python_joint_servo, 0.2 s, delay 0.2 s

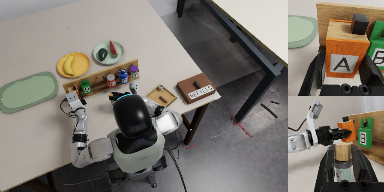R joints -20 -28 40 9 58 -15 36, 306 14 128, 45 86 25, 89 -39 -26, 22. L joints -14 36 -14 -8 -42 20 25, 402 187 103, 98 3 -18, 3 -100 1, 42. Camera -331 101 1104, 49 -21 -84, -38 -93 1
right.servo_j([-0.351, -0.496, 0.701, 0.161, 1.015, -0.270, 0.633])
right.gripper.move(0.022)
left.servo_j([-0.248, 0.629, -0.236, -0.147, -0.736, 0.350, 0.434])
left.gripper.move(0.042)

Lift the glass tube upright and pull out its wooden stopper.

right.servo_j([-0.351, -0.498, 0.704, 0.159, 1.017, -0.272, 0.633])
right.gripper.move(0.000)
left.servo_j([-0.249, 0.631, -0.241, -0.148, -0.731, 0.351, 0.436])
left.gripper.move(0.053)
